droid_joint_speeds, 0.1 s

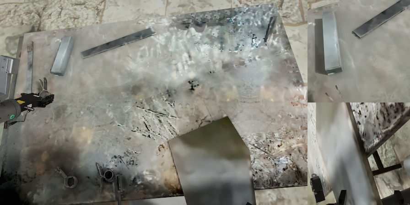R joints -13 96 -95 -118 129 -28 55, 75 -244 8, 58 64 -51, -34 -37 -86, 65. L joints -47 83 61 -95 -74 37 -13, 489 404 102, 57 -22 -79, -37 -93 0, 37. Camera 134 -9 820, 37 5 -93, -7 -99 -8

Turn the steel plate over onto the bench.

[0.03, -0.08, 0.05, 0.01, -0.01, 0.01, -0.09, 0.09, 0.00, 0.00, 0.00, 0.00, 0.00, 0.00, 0.00, 1.00]
